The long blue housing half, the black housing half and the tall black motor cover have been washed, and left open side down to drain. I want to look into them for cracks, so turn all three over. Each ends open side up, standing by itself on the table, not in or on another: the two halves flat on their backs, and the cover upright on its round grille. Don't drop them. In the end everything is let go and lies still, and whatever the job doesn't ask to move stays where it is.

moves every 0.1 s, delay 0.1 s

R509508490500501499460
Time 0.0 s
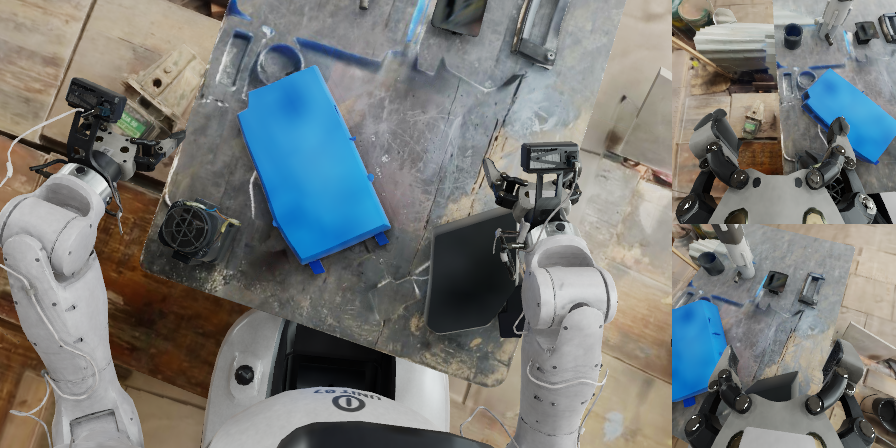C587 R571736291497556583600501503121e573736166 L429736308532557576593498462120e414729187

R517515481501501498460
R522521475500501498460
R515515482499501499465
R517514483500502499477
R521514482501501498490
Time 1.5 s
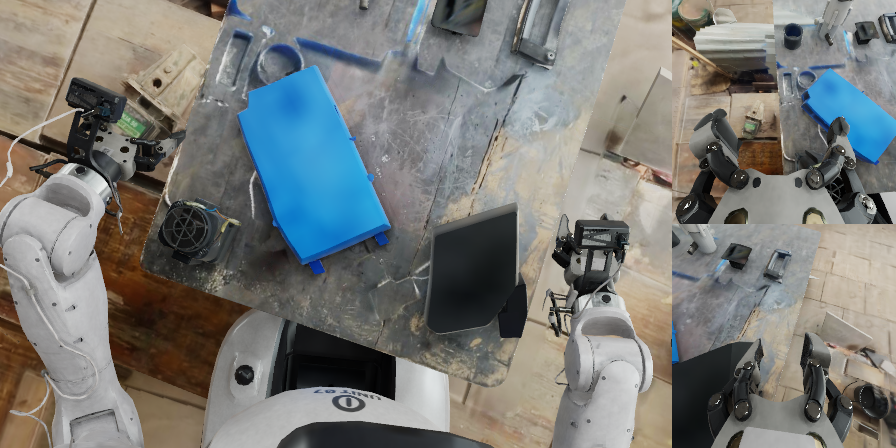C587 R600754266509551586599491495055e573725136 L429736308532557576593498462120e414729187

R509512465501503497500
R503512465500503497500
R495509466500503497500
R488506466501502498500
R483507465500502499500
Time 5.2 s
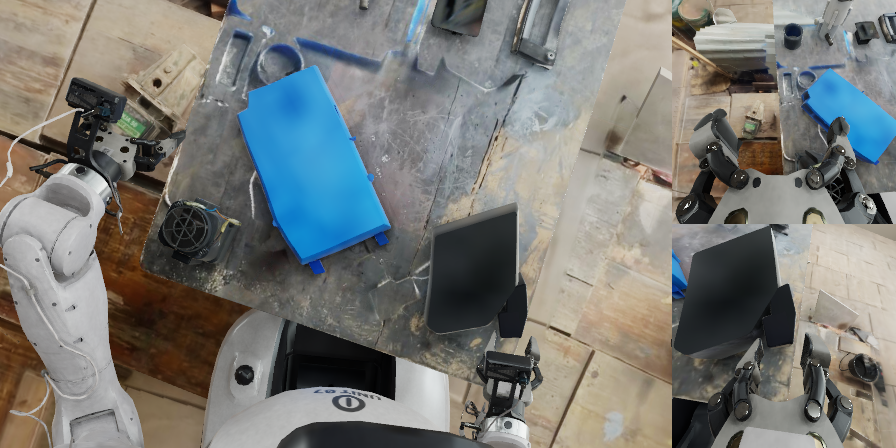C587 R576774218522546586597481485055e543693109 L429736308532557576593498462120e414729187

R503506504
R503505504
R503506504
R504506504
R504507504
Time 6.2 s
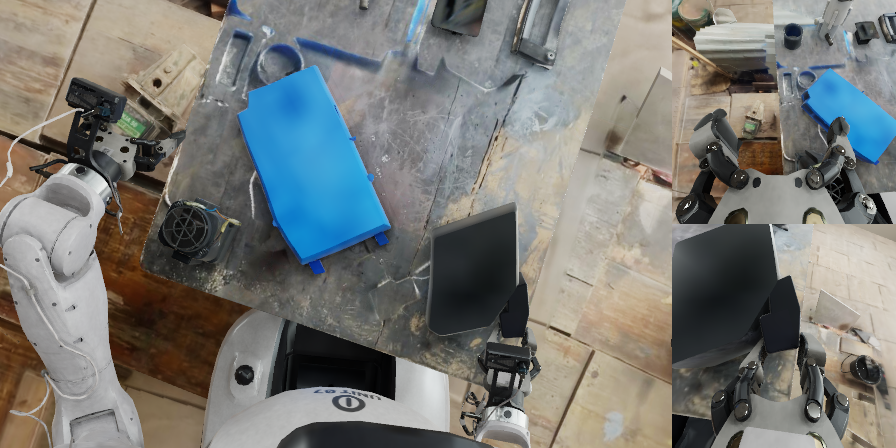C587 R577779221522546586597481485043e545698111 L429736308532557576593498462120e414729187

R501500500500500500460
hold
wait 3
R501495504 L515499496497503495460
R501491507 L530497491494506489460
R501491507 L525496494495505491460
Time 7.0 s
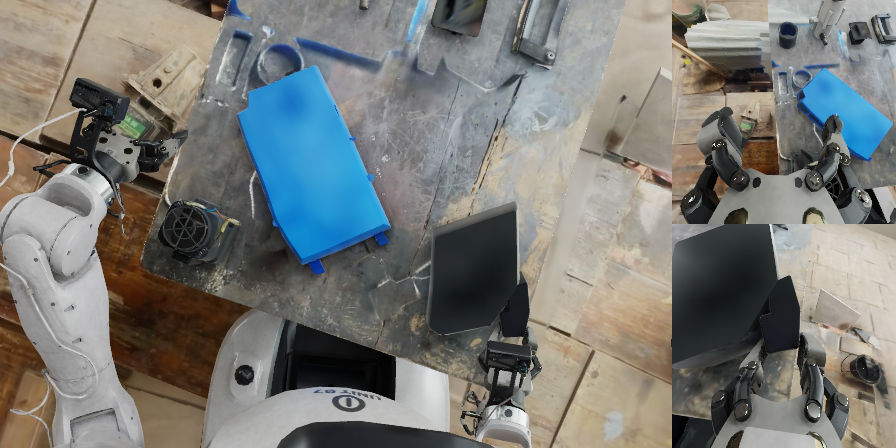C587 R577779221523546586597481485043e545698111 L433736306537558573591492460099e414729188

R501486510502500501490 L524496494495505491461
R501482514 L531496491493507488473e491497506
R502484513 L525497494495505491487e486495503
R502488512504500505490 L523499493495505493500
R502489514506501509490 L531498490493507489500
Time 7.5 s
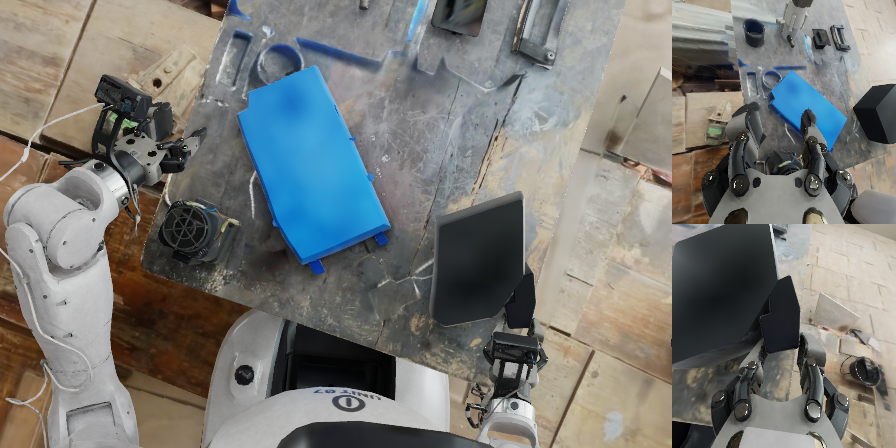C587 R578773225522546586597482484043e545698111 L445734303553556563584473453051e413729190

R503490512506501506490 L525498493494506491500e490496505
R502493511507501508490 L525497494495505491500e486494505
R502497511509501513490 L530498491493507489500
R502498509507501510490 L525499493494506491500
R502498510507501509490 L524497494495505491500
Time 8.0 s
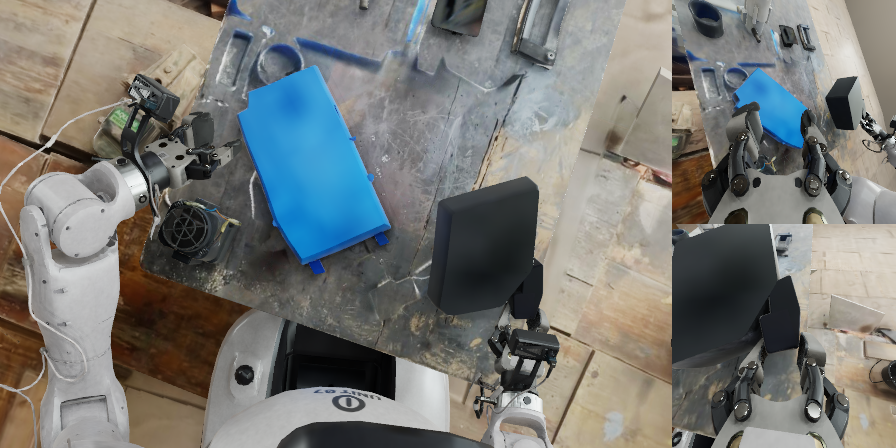C587 R579771230516539591598504481043e547702113 L461732298571551549571452448051e410727193

R500497512509501513490 L531496491493506488500e492496507
R501497510507501509490 L526498493494505491500e487494506
R500497510507501509490 L523500493494506493500
R498497513509502513490 L531497491493507489500
R499497511507502510490 L525498493495505491500
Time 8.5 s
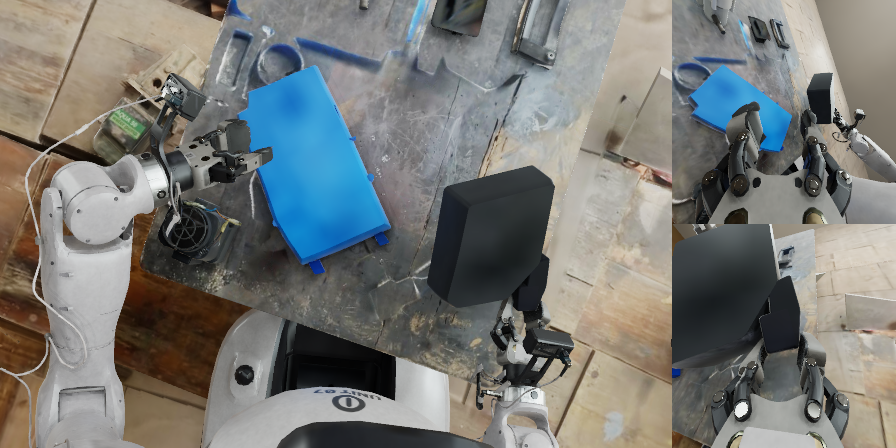C587 R579771235511530595595525481043e548706115 L474730294583542536555435448051e409727196

R498497512507501510490 L526498493495505491500e498498507
R497496514510501513490 L531496491493507488500e498498509
R498496512508501510490 L524499492494506492500
R497497513507501510490 L525498493495506491500
R494496515509501513490 L532496491493507488500
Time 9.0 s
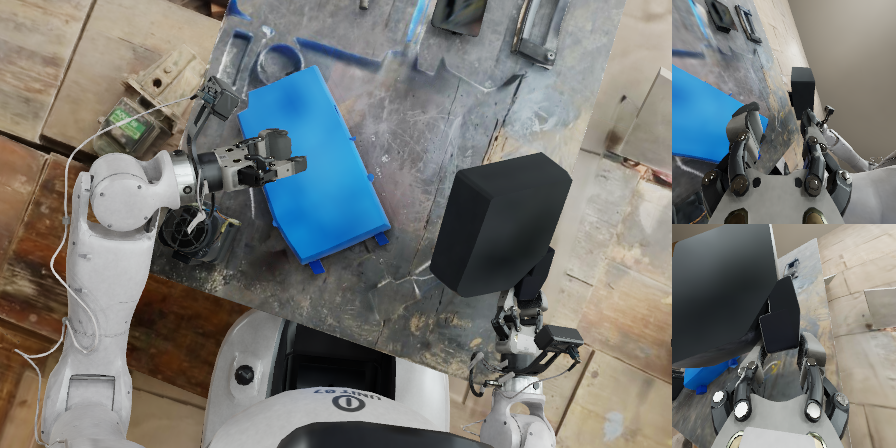C587 R578770240509520598587546483043e549712120 L488729289593529523537421451051e411727200

R494496513507501510490 L526498493494505491500e505500508
R494495514507501510490 L526497493495505491500e503499509
R492494517509502513490 L530497491494507489500
R493495514508501511490 L525498492495506491500
R493494514508501511490 L525497493494506491500
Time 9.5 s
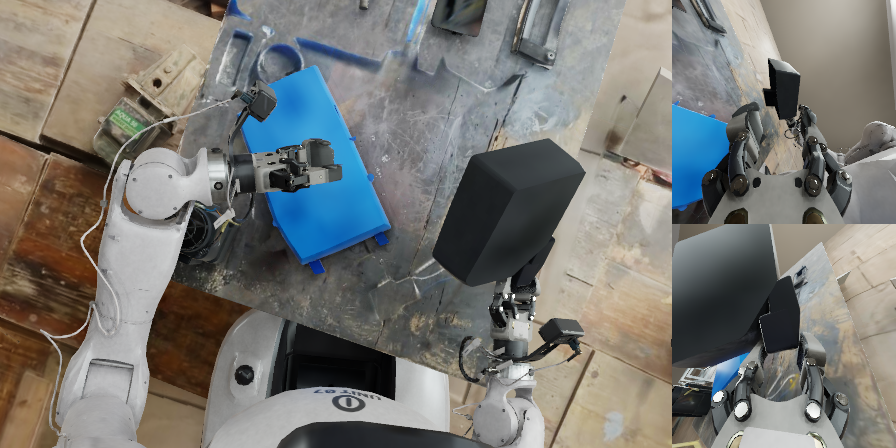C587 R576770246509510599577563487043e548717124 L501727285598514512518412457051e416728203

R492493517509502513490 L531496491493507489500
R492493515507501510490 L527497492495506491500e510500509
R491492515507501511490 L526497492495506491500e509500510
R490491518509501514490 L530497492493507489500
R490492516508501510490 L526497492494505491500
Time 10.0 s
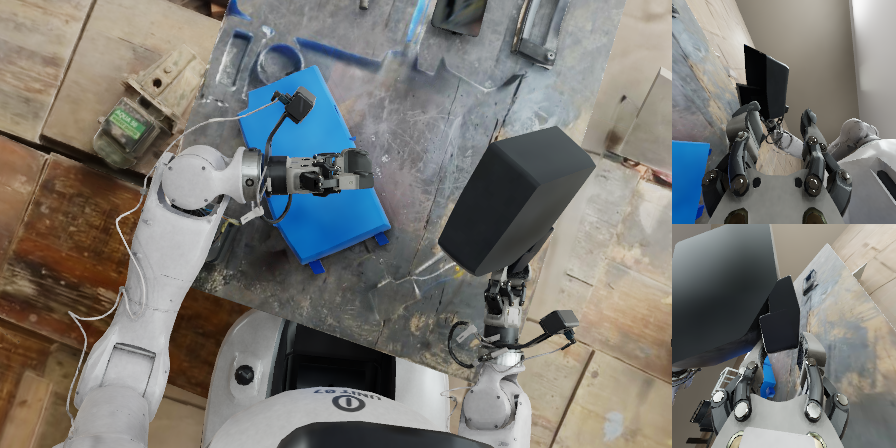C587 R572767253510499599560580495043e546721130 L515725281600496500496406466051e423729208

R490491516508501510490 L526497493494505491500
R490490517509501513490 L529496492494507489500
R490490516507501511490 L526497492495506491500e514497512
R490489516507501510490 L512499497497502496500e500497509
R489488517508501511490 L502502499
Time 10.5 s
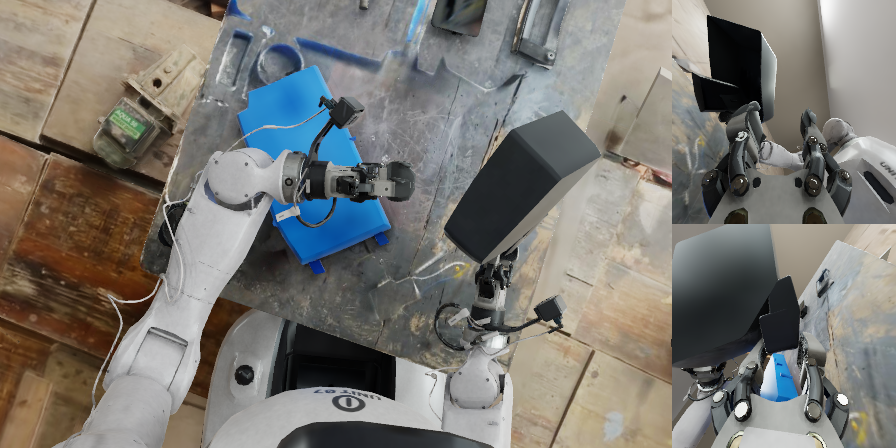C587 R569765259514490599545589503043e544725136 L527723277597479492478405476051e433729211

R489488517508501511490e503508512 L500501500
R493493510505500506490e508505506
R494494508504500504490
R495493508504500505490 Le493497505
R494491509504500505490 Le492497506
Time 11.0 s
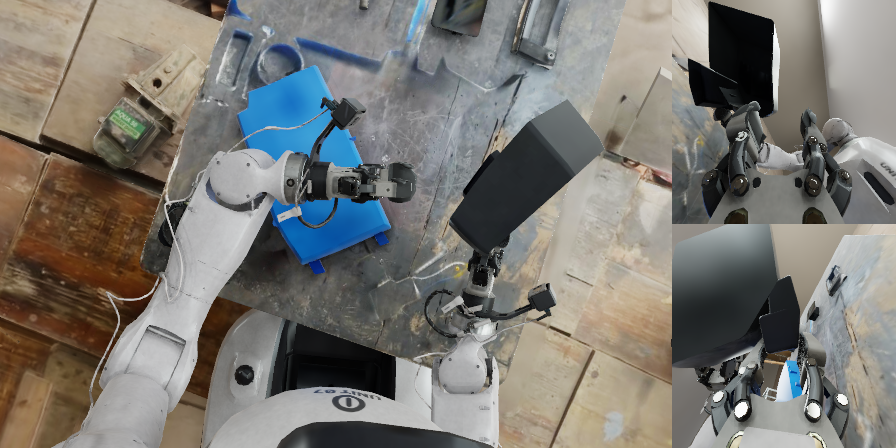C587 R565762265518482597531594511043e545728140 L528724277597479492477405477051e432729212

R494493508504500505490
R494494507504500505490e505504505
R495494507503500504490e507504504
R495493507503500503490
R496494506503500503490
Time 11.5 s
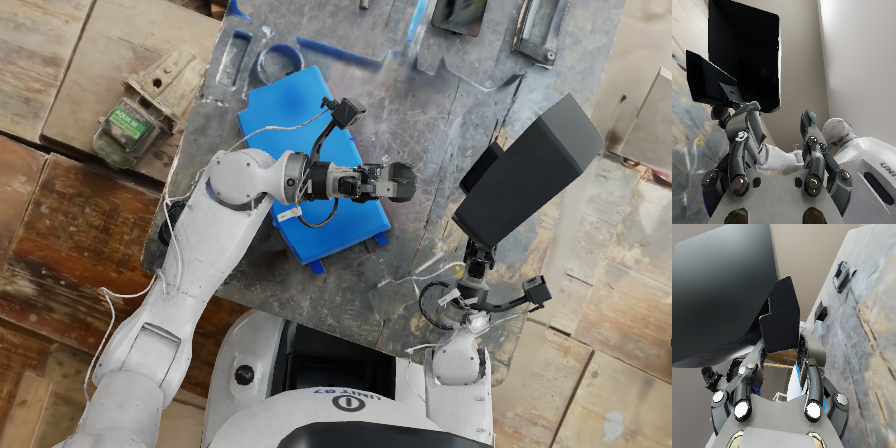C587 R563760268520479596524596516043e545729142 L528724277597479492478405477051e430728213

R497495503
R498497502 Le496498503
R498497501 Le496498503
R498497501
R498496501
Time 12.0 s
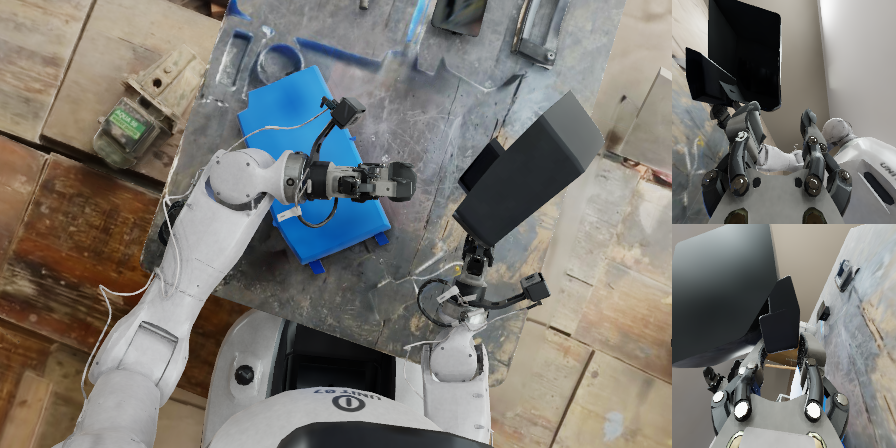C587 R563759269521479595522596517043e545730143 L528724277597479492478405477051e429728214

R498496501
R498496501
R499497501
R499497501
R499497501
R499497501
R499498501
R499498501
R499498501
R499498501
R499498501
R499498501
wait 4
L515497498501500500500
L529495496502500499500
L529494494
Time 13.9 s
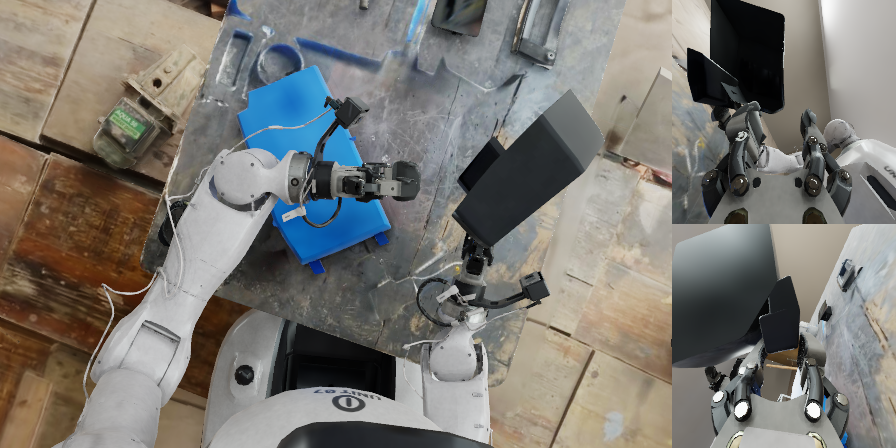C587 R562759270521478595522596518043e545730144 L531723277597479492478405476051e430728214

L528494495
L529494497
L525494496
L521495497
L519496498
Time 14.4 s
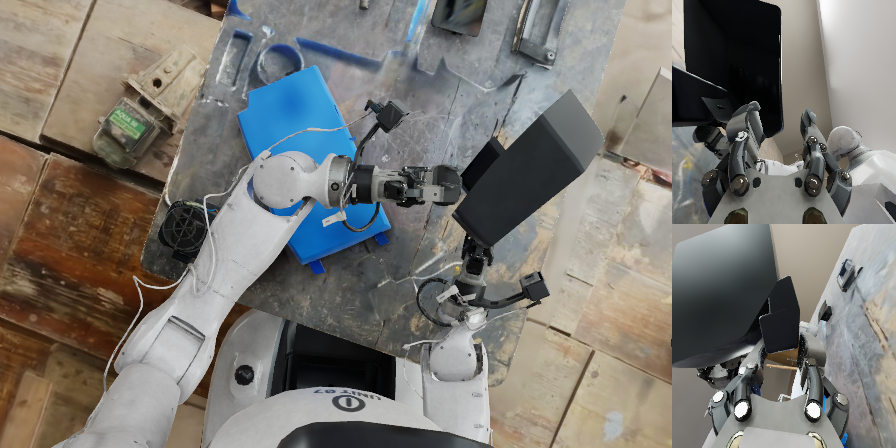C587 R562759270521478595522596518043e545730144 L544721275597478492477406475051e438727216

L517496497
L513497498
L511498498
L509498499
L508498499
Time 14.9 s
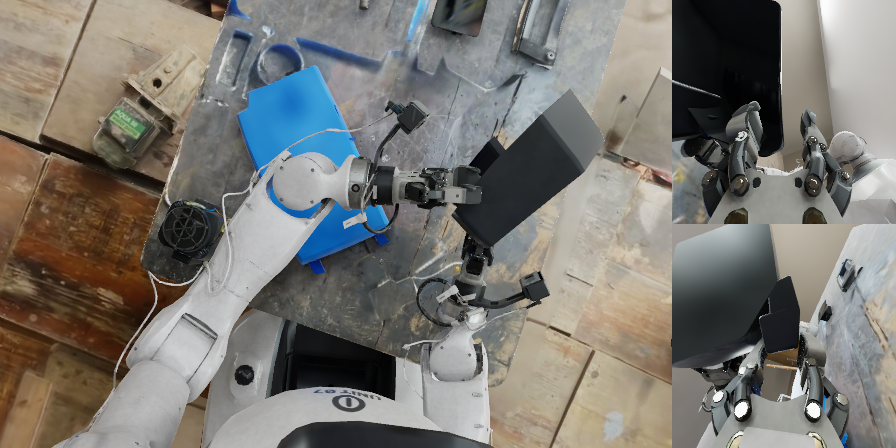C587 R562759270521478595522596518043e545730144 L551719274597478492477406475051e442727217

L507498499
L508499498
L508499499
L505499499500501500460
L502499499501501500460
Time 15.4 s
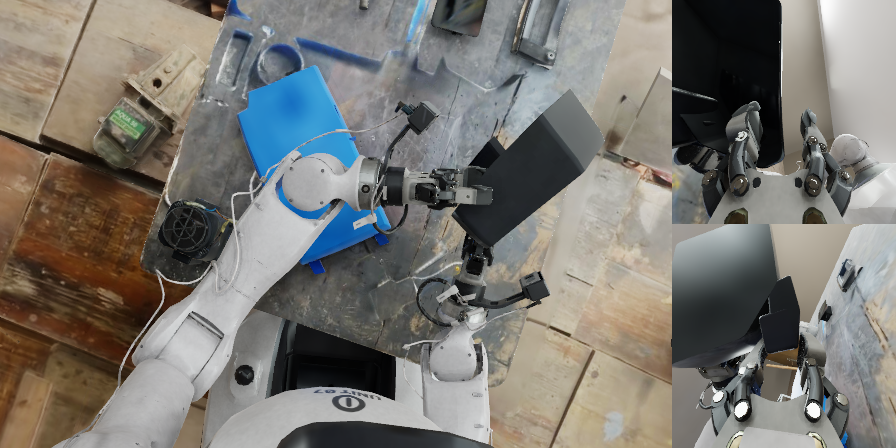C587 R562759270521478595522596518043e545730144 L554719274597478491477406476045e444726218

L501500499501500500462
L501500499500500500481
hold
hold
hold
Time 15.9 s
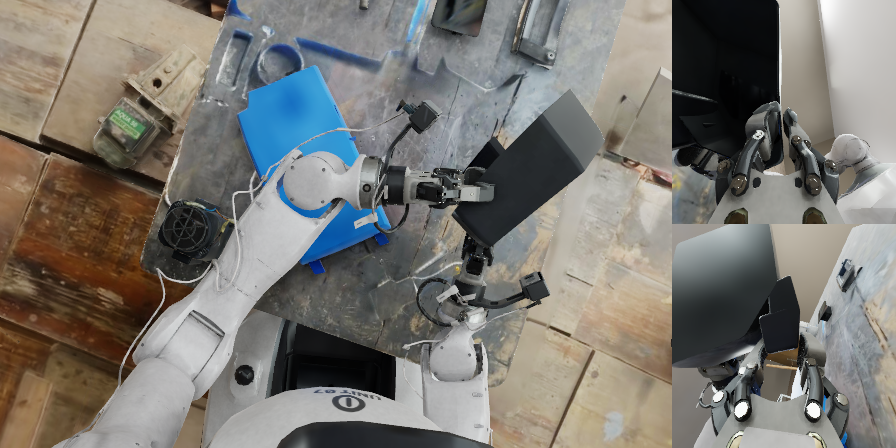C587 R562759270521478595522596518043e545730144 L555718274597478491477406475003e445726218

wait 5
R500499500500500500514
R500500500500500500512
R500500500500500500510
hold
hold
hold
R497504485499499500500
R494507471499498500500
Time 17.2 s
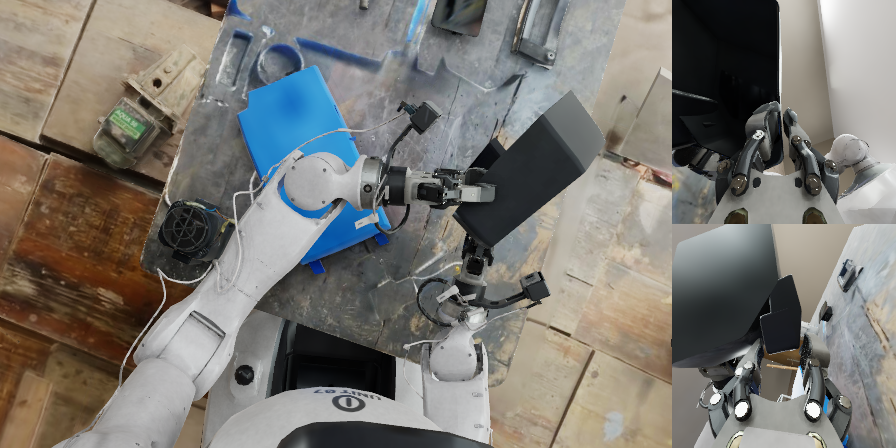C587 R562758270521477595522596518053e545730144 L555718274597478491477406475003e445726218

R494510464499498500500
R497510464497493500500 L499507500507501504498
R499508463495488499500e537483468 L499516498513502508498
R502502468495484498500e552481469 L499520498516502510498
R501497475494480499500 L499520497516502510498
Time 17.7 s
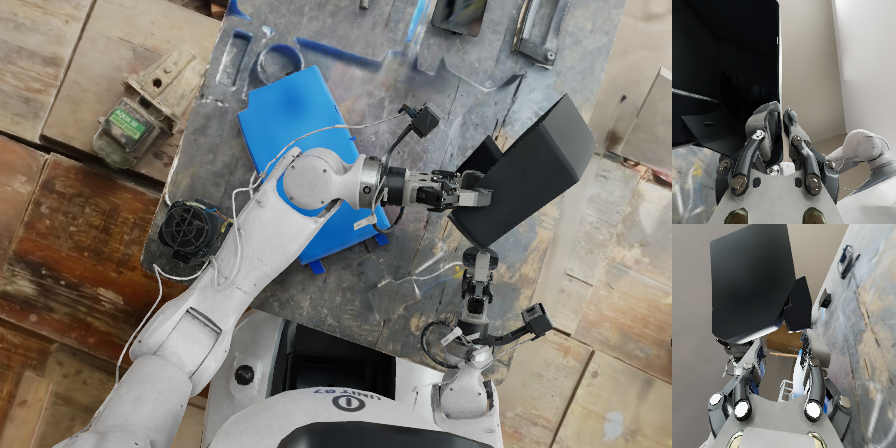C587 R560760253508480598520596519054e555723131 L555724273598488487484408465003e443726220

R503491483494480499491 L499518497516502510498
R503489488495480498491 L499518498517502509498
R503486492495481498494 L500518498517503509498
R503486495495481498500 L500519498516503510498
R500486496495480498500 L499518499516502509498
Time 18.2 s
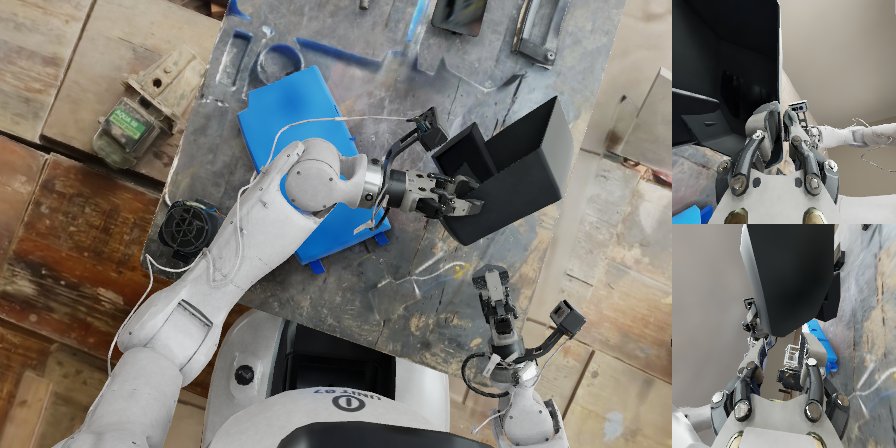C587 R561754247473487596514598517045e583712126 L554737270598512482499420440003e440724223

R500487498495480498500 L499517499516502509498
R498489497495481498500e540478514 L499519499516503510498
R497491496495481498500e534480516 L499518499516503509498
R495495492495481498500 L499518500516503509498
R494499491495481498500 L499519500516503510498
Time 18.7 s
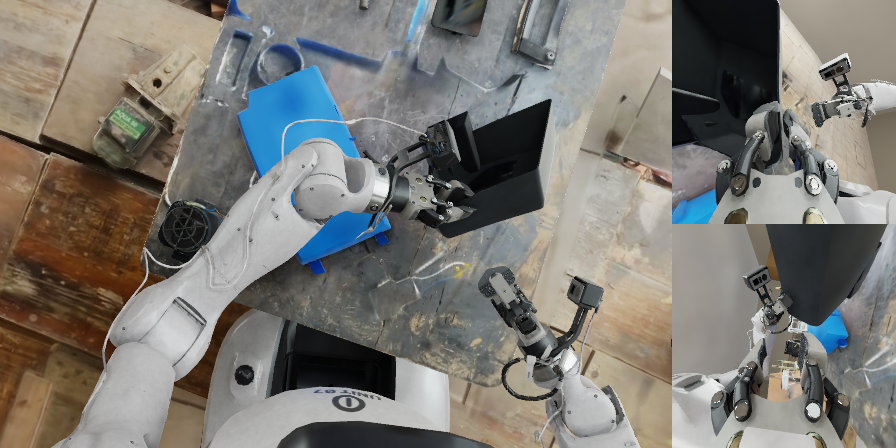C587 R560747245442495581510599514045e604702132 L553749269593535485509441420003e437723225

R497502494496489498500 L499519501516502509498e501501499
R501502499498497499500e500500500 L499519501516502509498e501501498
R502502500e493505494 L499519500515503509498
R503501501 L499519500516503509498
R503502501 L498520503516503510498
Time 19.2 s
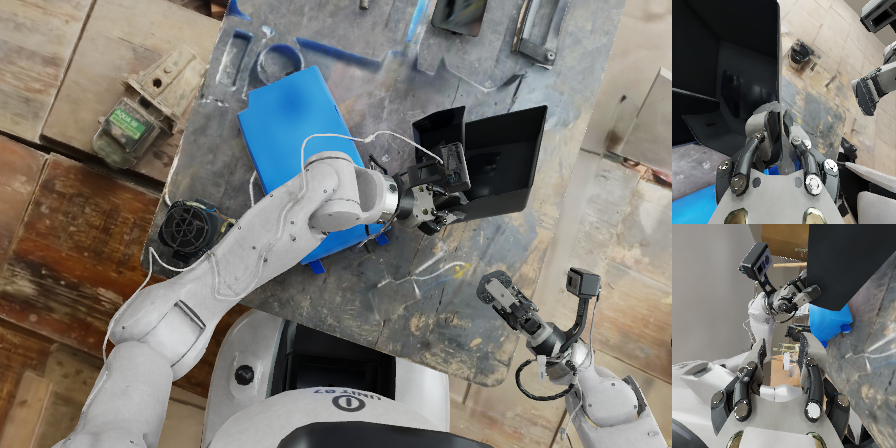C587 R558746243431498572509599511045e610699136 L552761269584555494513469406003e437723225

R502502500 L498520503516503510498
R502502500 L498519503516503509498
R502502500e493504495 L498520503515502509498
R502502500e492505494 L499520503511502506498
R502501501 L501517502507502503498
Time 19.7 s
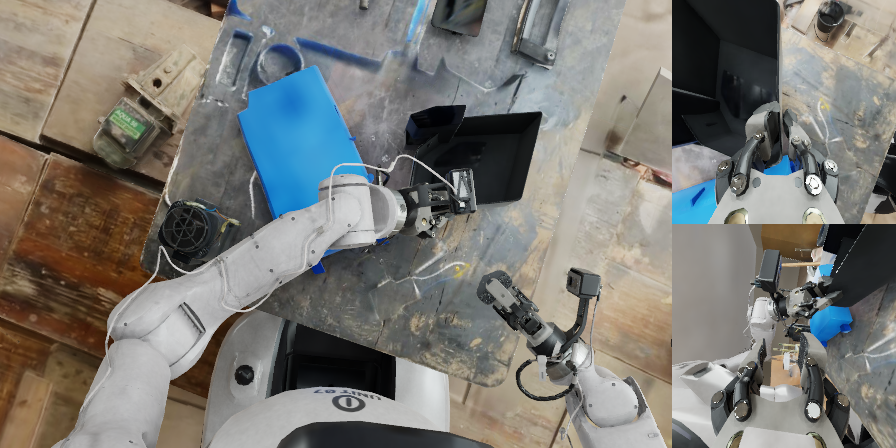C587 R558747243431498572509599511045e609699135 L550773271573568506512496401003e436723226

R502502501 L501515502505501502498
R502502501 L501509502503500502498
R502502501 L501507502
R502502500 L502506502
R501502500e494504496 L502506502
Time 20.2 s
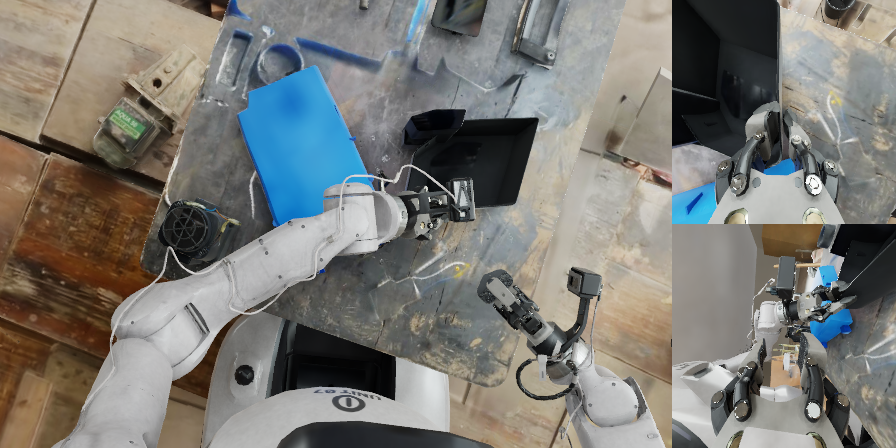C587 R558746243431498573509599512045e607701135 L549781271570571510510503401003e438723226

R501502500e493505495 L502504502
R502501501 L502504502
R502501501 L501506502
R502502500 L500507501
R502502500 L499505501
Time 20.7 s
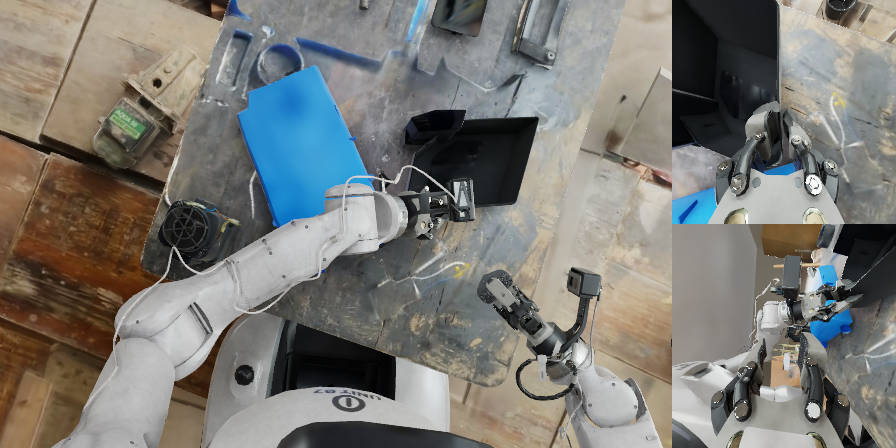C587 R558746243431498573509599511045e606702134 L550783271571570510510504401003e439723226

R501502500 L498503501
R501502500 L498502501
R501501500 L498502501
R502501500 L498502502
R502502500 L498502502
R501502500 L498502501
R501502500 L498502501
L498502501
L498502501
L498502501
L498501501
L498501501
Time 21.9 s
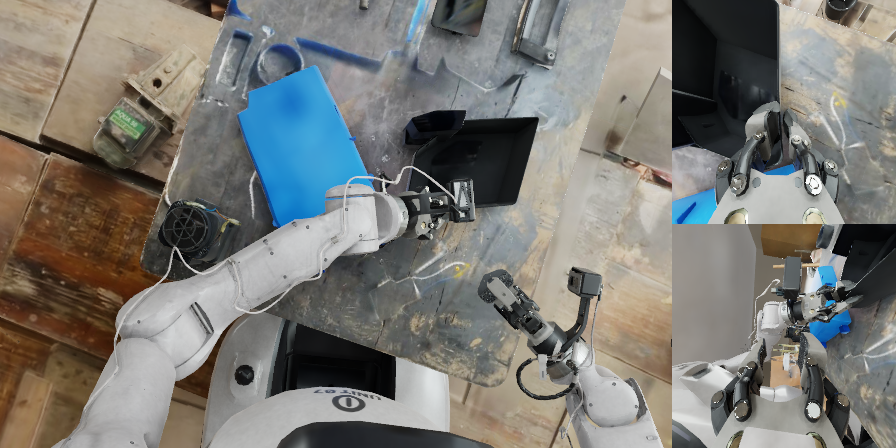C587 R559747244431499573510599511045e606702134 L550784271571570510510504401004e439723226

L499501501
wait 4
L499501501501500500526
L499501501501500500526
L501498500500500500519
L503497499
L504496499
L504496499
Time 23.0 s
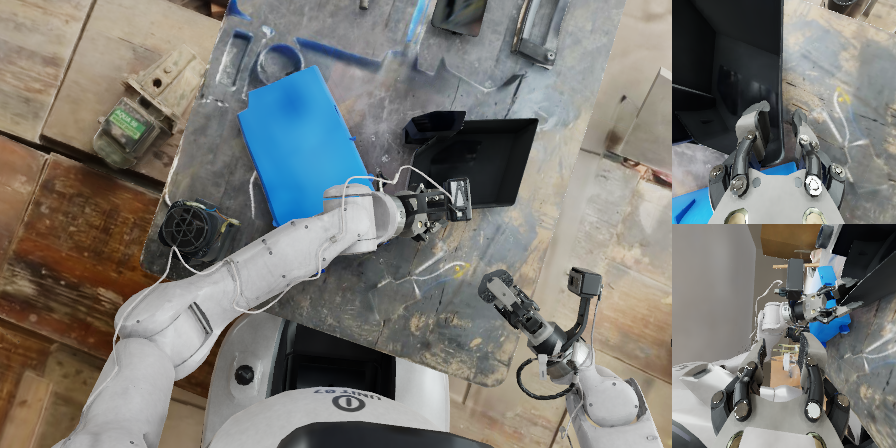C587 R559747244431499573510599511045e606702134 L549785271569571511511504401028e437723225

L504495499
L487481497501500497500
L470467496500500496500
L465469498500499495540
L470474499501499494540
L471479497500499493540
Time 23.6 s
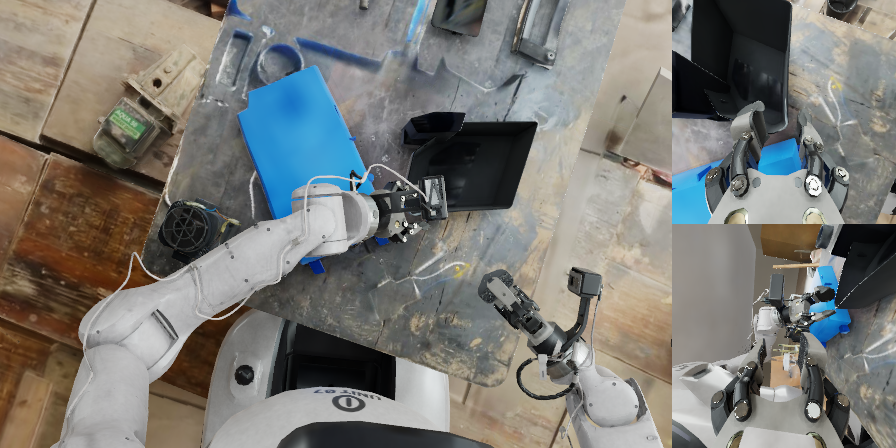C587 R559747244431499573510599511045e606702134 L537776271572568512512504401050e425723223

L470480499500499492540
L469482500500499492540
L468483500499498492534
L482488499500499495519
L482488499500499496507
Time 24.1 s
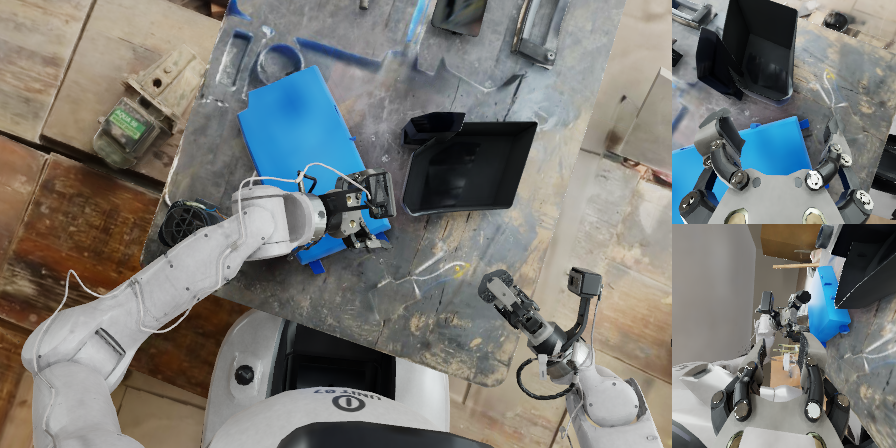C587 R559747244431499573510599511045e606702134 L521768272579560514516502401115e408720217

L476483499499499493500
L467483502499497493500e473492481
L481490500500498496500e486497486
L482488498500499495500
L475484498499498494500
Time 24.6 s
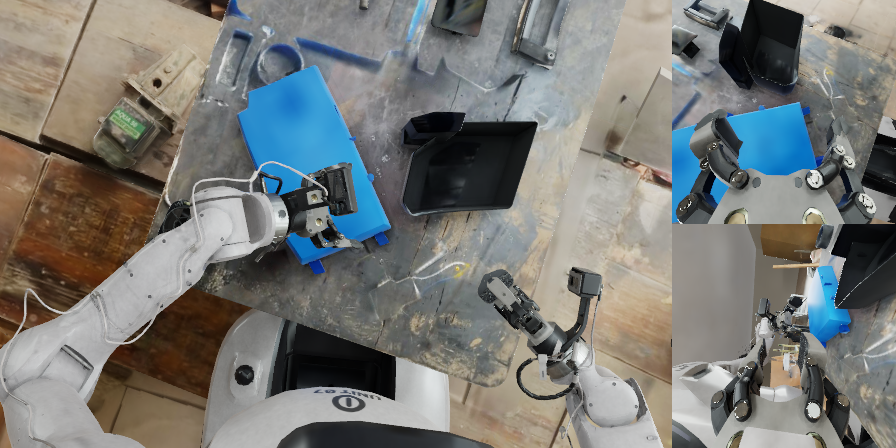C587 R559747244431499573510599511045e606702134 L510763272583553516519499402119e398717211

L467484501499497494500
L482489499500499496500
L481489499499498497500
L475484498499497495500
L467484500499496495500
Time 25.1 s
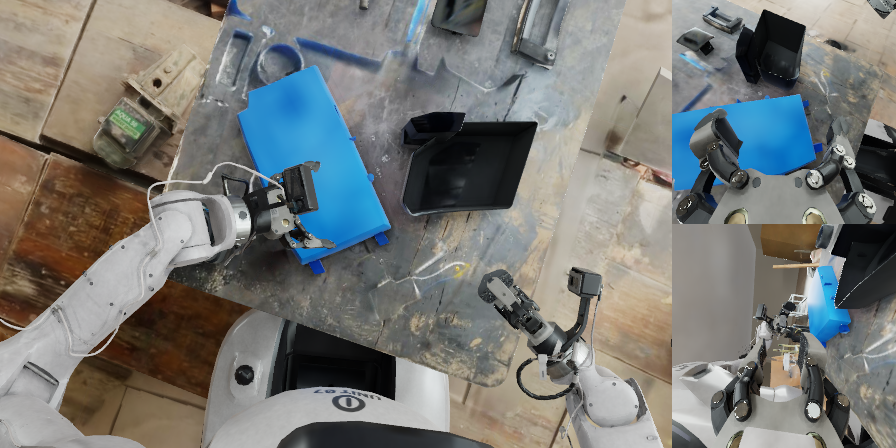C587 R559747244431499573510599511045e606702134 L497757273586547519524495403119e389711206

L482490498499498496500
L482490498499498497500
L475485497499497495500
L467484498499495495500
L481491496499498497500e490489488
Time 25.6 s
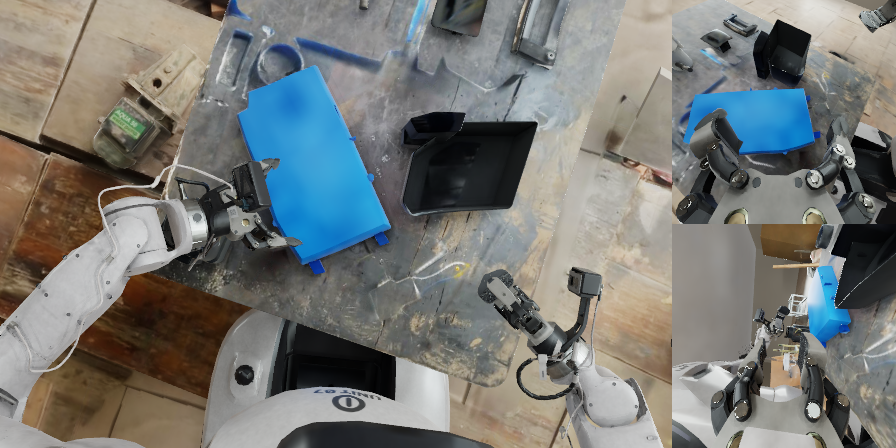C587 R559747244431499573510599511045e606702134 L483751274588541524530491405119e379702200

L481492496499497498500e491488488
L475488497498495496500
L467487497498494496500
L481492497499497498500
L481493494499496499500
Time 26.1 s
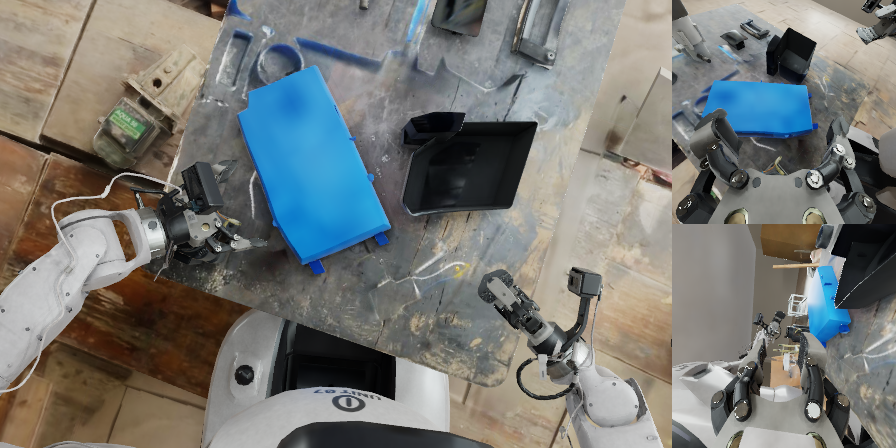C587 R559747244431499573510599511045e606702134 L469747273588538530537487408119e372690195

L474489494498493497500
L466491492497492498500
L467494489497491498500
L468496487497491499500
L471499484496492500500
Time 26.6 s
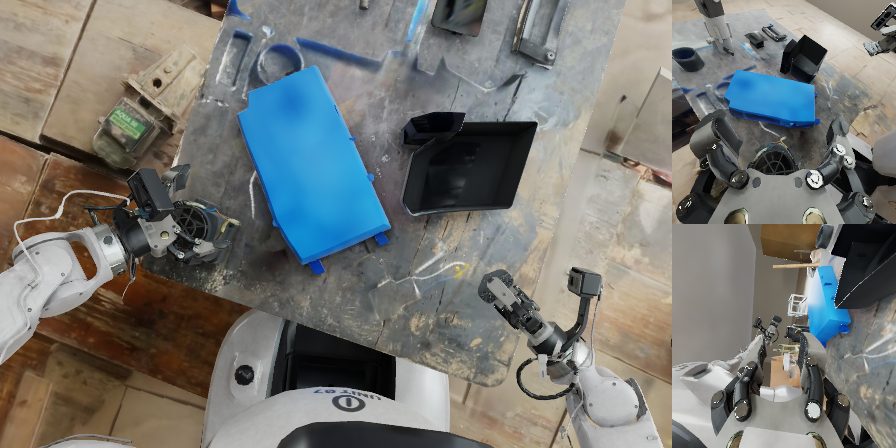C587 R559747244431499573510599511045e606702134 L453741273583534544551483416119e367669196

L472505479496491502500e516441544
L469507477496488502500
L478504482497490501500
L481506482498488502500
L480509479498484503500
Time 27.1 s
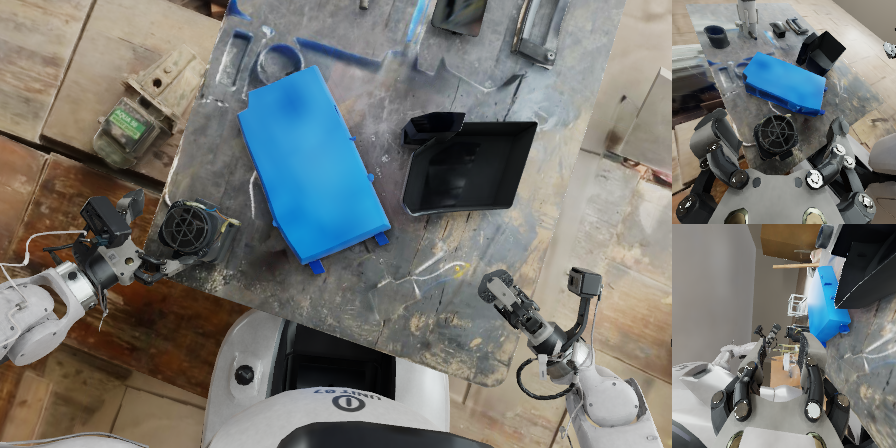C587 R559747244431499573510599511045e606702134 L438743266572538558567482428119e371645212

L489507482498490501500
L494511481499490502500
L491516478501486504500
L496513479499490501500
L500515480499491502500
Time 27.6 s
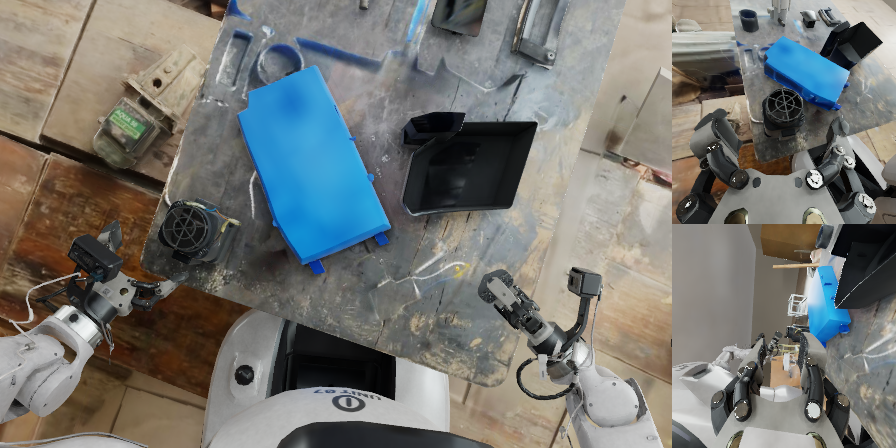C587 R559747244431499573510599511045e606702134 L430749257554543572583487445119e370648209

L500518479501489504500
L503519476500489503500
L504516481500491502500
L505513485501493501500
L504510488501495501500
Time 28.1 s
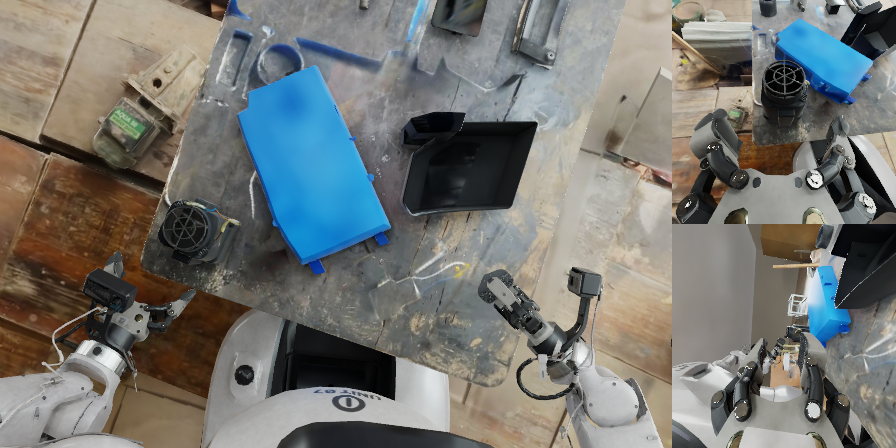C587 R559747244431499573510599511045e606702134 L430758248538545581591495459119e367659200

L502509490500496501500
L503506492500496501500
L503505494500497500500
L503504494500497500500
L502504495
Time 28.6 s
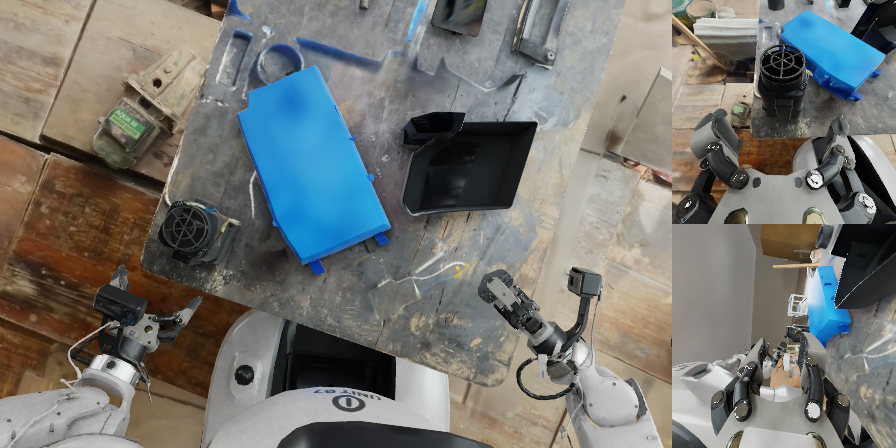C587 R559747244431499573510599511045e606702134 L430762244532545583594498465119e366667193

L503504494500498500500
L503504495501498500500
L503502497
L502500499
L502499499
